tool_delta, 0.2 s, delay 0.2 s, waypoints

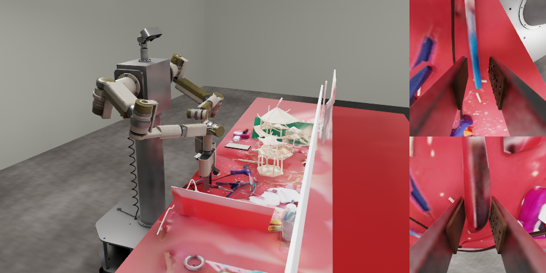R 13 808 1530, 0 100 1, -31 1 -95, 26. L 1 812 1713, 0 100 0, -53 0 85, 24. Camera 866, 0 34 94, 100 0 0

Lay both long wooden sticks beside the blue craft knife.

R474480500500500533474 L442511479500500521501
